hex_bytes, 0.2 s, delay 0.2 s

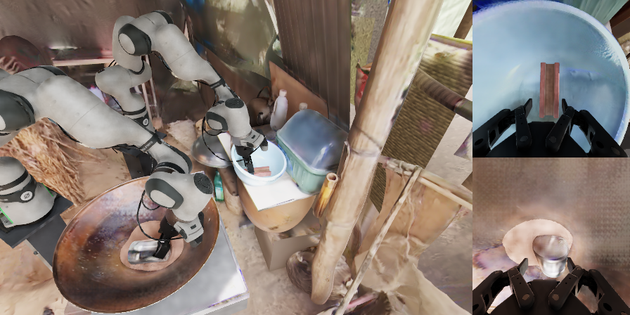R -274 784 492, -53 85 -1, 4 2 -100, 89. L 61 758 854, 20 98 5, 18 1 -98, 72. Camera 907, 0 63 78, 100 0 0

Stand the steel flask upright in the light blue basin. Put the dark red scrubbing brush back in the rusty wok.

8108008497FB8077FE0008018027F2800800800349
